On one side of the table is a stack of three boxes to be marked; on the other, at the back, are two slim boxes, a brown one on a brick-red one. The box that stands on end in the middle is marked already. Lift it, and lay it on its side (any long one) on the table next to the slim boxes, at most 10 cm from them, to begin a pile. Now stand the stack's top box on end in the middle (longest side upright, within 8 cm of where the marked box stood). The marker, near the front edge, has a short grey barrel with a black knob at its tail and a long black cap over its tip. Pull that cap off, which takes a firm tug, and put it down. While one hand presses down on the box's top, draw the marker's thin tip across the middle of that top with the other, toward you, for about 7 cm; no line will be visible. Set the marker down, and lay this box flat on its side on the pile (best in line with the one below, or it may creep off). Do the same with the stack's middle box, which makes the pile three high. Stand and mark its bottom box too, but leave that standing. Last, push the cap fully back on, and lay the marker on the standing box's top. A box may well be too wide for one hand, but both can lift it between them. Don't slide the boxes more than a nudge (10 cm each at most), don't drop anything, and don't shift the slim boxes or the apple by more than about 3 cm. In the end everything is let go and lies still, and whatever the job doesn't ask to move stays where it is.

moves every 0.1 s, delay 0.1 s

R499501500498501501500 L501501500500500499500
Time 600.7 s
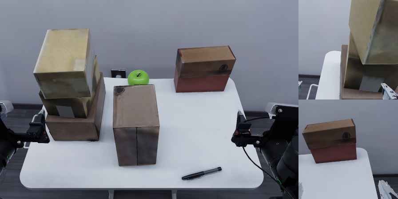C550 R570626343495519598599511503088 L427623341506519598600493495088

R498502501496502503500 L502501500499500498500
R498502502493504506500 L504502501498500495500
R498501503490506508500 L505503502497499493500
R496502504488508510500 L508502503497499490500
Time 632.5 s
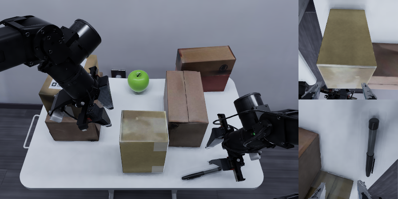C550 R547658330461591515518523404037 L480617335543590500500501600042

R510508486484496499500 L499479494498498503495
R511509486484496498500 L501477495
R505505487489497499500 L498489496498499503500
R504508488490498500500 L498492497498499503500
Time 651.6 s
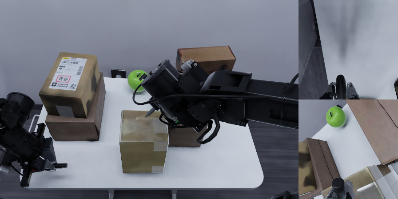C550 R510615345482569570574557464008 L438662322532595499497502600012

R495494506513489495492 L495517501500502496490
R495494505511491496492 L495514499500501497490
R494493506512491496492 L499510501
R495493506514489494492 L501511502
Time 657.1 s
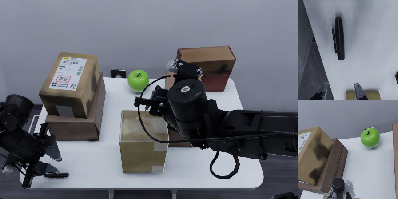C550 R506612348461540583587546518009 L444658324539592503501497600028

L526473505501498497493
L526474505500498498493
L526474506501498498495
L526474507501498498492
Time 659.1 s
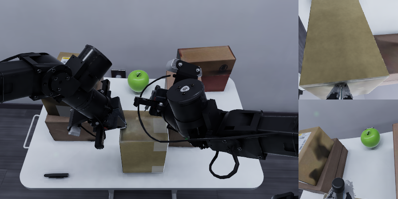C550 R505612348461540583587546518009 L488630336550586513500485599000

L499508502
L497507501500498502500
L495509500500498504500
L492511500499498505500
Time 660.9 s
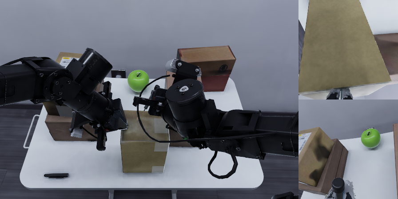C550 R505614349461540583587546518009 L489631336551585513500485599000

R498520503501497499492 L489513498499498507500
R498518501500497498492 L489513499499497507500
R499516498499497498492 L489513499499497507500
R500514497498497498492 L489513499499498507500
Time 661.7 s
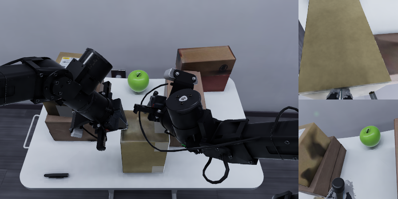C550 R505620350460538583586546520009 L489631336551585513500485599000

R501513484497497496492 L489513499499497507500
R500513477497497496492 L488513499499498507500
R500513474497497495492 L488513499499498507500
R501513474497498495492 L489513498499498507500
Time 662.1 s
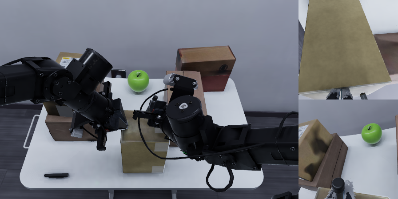C550 R504620344459538583586546522009 L489631336552585513500485599000

R502513476497498496492 L489513498499497507500
R503513483497498496492 L489513498499497507500
R503512485497498496492 L488513499499497507500
R503512484497498495492 L488513499499498508500
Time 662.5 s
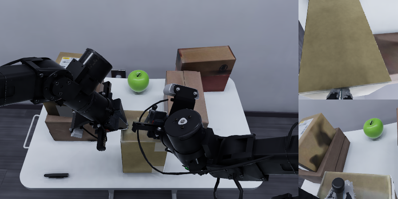C550 R504620338458538583586547522009 L489631336552585513500484599000

R503512485497498495492 L488513499499498508500
R503512487497498495492 L488513499498497507500
R503512491497499496492 L488513499499497507500
R503512491498499496492 L489513498499498507500
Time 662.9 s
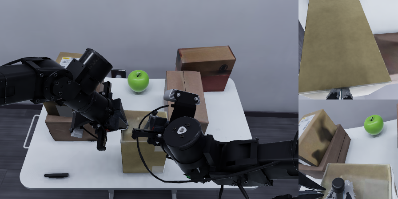C550 R504620334458538582586547522008 L489631336552585513500485599000

R502511490498498496492 L489513499499498507500
R502511489498497495492 L488513499499497507500
R502512489497498495492 L488513498498497507500
R503511492497498495492 L489513498498498507500
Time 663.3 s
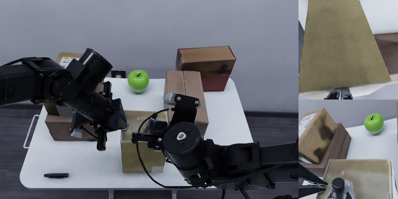C550 R504620332458538582586547522008 L489631336552585513500485599000

R503511495498498495492 L489513498499498507500
R502512496498498495492 L489513498499498507500
R502511496498498496492 L488513498498497508500
R502511496498498496492 L488513499498497508500
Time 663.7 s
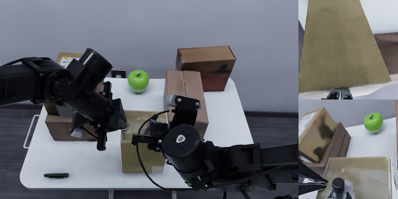C550 R504620332458538582586546522008 L489631336552585513500485599000

R502511496498498496492 L488513499499497507500
R502511496498498496492 L488513499499498507500
R502511496498498495492 L488513499499498507500
R502511496498498495492 L488513498499498507500
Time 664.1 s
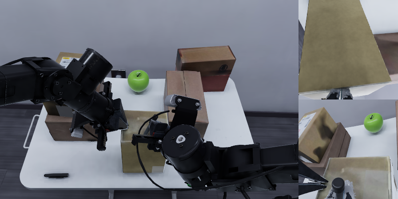C550 R504620332458538582586547522008 L489631336552585513500485599000

R502511496498498495492 L489513498499497507500
R502511496498497496492 L489513498499497507500
R502511496498497495492 L488513499499497508500
R501511497498498496492 L488513499499498508500
R501511497498498495492 L487513499499497508500
R502511497498498495492 L488513499499497507500
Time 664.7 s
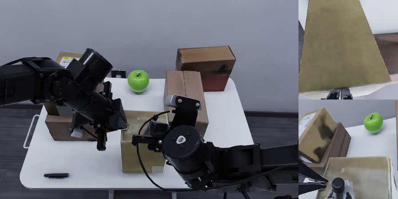C550 R504620331458538583586547522008 L489631336552585513500485599000

R502511497497497496492 L488513499499497507500
R502511497497497496492 L488513499499498507500
R502511496498498495492 L488513499499498508500
R502511496498498495492 L488513498498498507500
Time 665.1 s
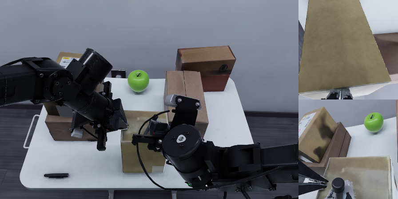C550 R504620332458538582586547522008 L489631336552585513500485599000

R502511497498498495492 L488513498498497507500
R502511497498498495492 L488513498498497507500
R502511497498498495492 L488513498499498507500
R502507498499499497492 L489512499499498507500
R503503500500500498492 L491510499499498506500
R503496501500501498492 L492509499499498505500
R504489502501501499492 L492508499499498505500
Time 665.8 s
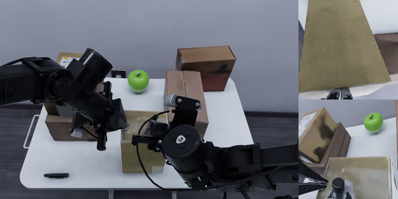C550 R504620331458539582586546522008 L489631336552585513500485599000

R504483502500502500492 L494506500499498504500
R504479502500503501492 L495504500500499503500
R512484502495506504492 L497502500500499502500
R520490502490509506492 L499499501500499501500
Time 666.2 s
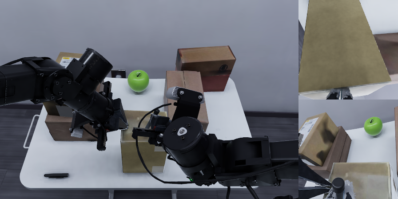C550 R507613332461541583586549516008 L489631336551585513500485599000

R525496502487511508492 L499495501
R527500501485511508492 L498492501
R528503501484512508492 L499489501
R528505500483513508492 L499487502
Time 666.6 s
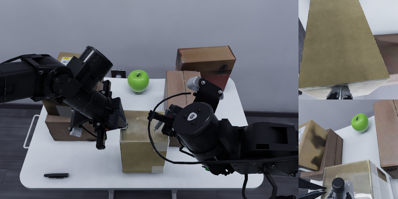C550 R515612333468551580582557497008 L488629336550586512500485599000

R527509499483513507492 L497487502
R527511498483513507492 L495488501
R527513497483513507492 L490492500500499502500
R526515497483513507492 L486495499499499502500
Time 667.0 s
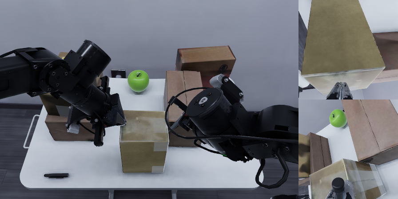C550 R526615333477565572574560470008 L487626336549586512499486599000

R524519496483512506492 L483500498499499503500
R523521496483512506492 L482503497499499503500
R522525496483512507492 L483507497498500503514
R522529495483512507492 L486508497498500502509
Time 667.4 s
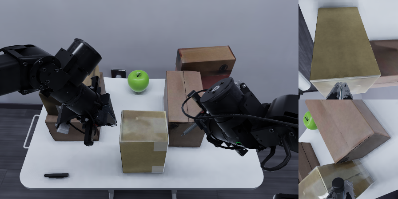C550 R536624333483579558561555443008 L480628335545588511498489599007

R520533494483511507492 L490510498499501501511
R519534495484511507492 L492512498499501501505
R510521497490506505492 L496507499
R509520498490507506492 L499508501500500500507
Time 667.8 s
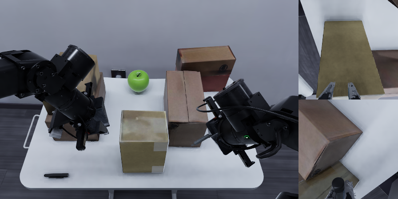C550 R543634332485588546550547427008 L477632334544590508499491600014

R512527498488509507492 L499513501499500500507
R510522497491507505492 L499510501
R508520497491507506492 L500511502499501500508
R511525499488510507492 L501515503499501500508
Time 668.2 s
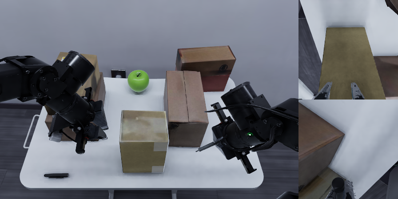C550 R547642331484592536539540417009 L476636334543590507499493600024

R513531496485512507492 L501520502499500500511
R511529496485511508492 L502520503499500500507
R510527497485511508492 L502518505499500500510
R510527497485511508492 L502517506499500500507
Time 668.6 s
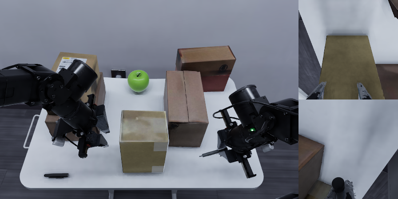C550 R552653330481596519522523405009 L476644334542591503499497600037

R508527496485511507492 L502515506499500499508
R508527496485511507492 L503513506499500499505
R506525498487510507492 L503510506499500498500
R503521499490508506492 L503507506499501498500
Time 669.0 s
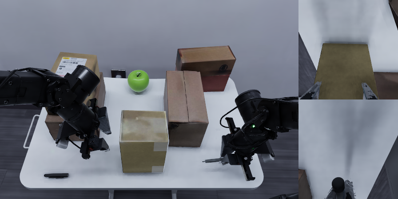C550 R557665329476597501505503400009 L476650336543590501499500600045

R501513500494505504492 L503504504
R500511500497502502492 L503502503499500499500
R499511499 L503500504
R499510498 L503500503
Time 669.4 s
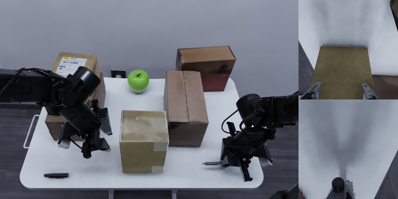C550 R557669330475597499502499400009 L476651337543590499499501600045

R499508497 L503499503500500498500
R499508498 L502499503
R499508498 L502499503
R499508497 L502499502
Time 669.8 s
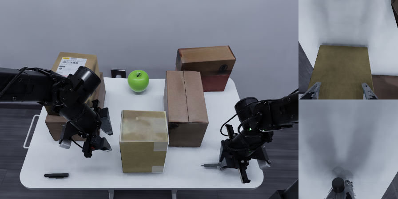C550 R557673330475597499502499400009 L477652337544590499499502600045

R499507497 L502499502
R499504497 L502498502
R499501497 L502498502
R499500496 L502498502
